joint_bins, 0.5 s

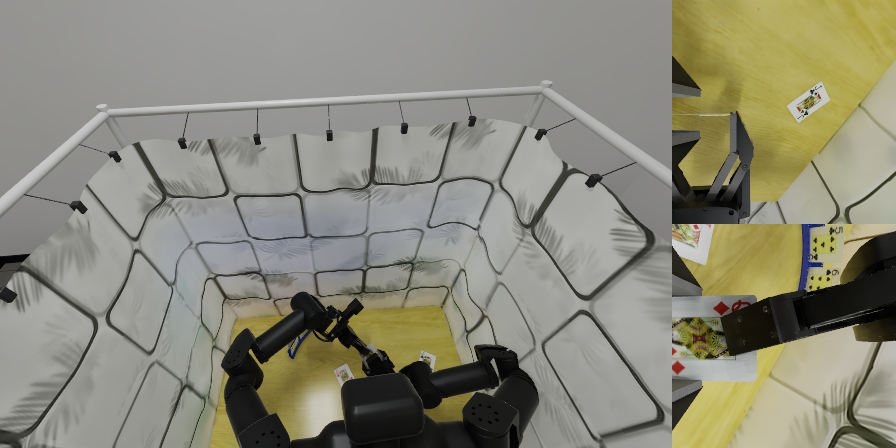R joints -56 -51 105 -135 -68 14 -72, 330 -63 139, 79 23 -57, 44 -86 26, 62. L joints -64 31 -71 -95 75 68 -28, 356 -34 176, -31 -65 -69, -79 -22 57, 26. Camera -64 75 1297, 70 -4 -72, -9 -100 -3

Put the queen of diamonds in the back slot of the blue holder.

128 128 128 128 128 128 128 137 128 127 128 129 128 128 128 0
